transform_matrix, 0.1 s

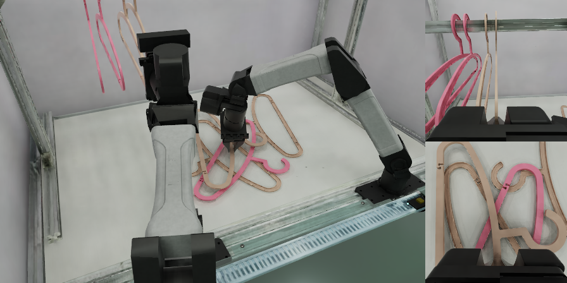R 304 41 26, 47 -17 -87, -37 -93 -2, 12. L 263 262 317, 100 -7 5, -7 -100 -2, 3. Camera -414 422 629, 75 -33 -58, -41 -91 0
right matrix: 0.803 -0.367 0.470 0.304 -0.326 -0.930 -0.170 0.041 0.500 -0.017 -0.866 0.026; gripper: 0.012
left matrix: -0.051 -0.067 0.996 0.263 -0.015 -0.998 -0.067 0.262 0.999 -0.019 0.050 0.317; gripper: 0.003

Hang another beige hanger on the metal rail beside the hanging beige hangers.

right matrix: 0.810 -0.367 0.457 0.306 -0.329 -0.930 -0.164 0.031 0.485 -0.018 -0.874 0.077; gripper: 0.000
left matrix: 0.017 -0.061 0.998 0.246 -0.010 -0.998 -0.061 0.263 1.000 -0.009 -0.017 0.333; gripper: 0.000
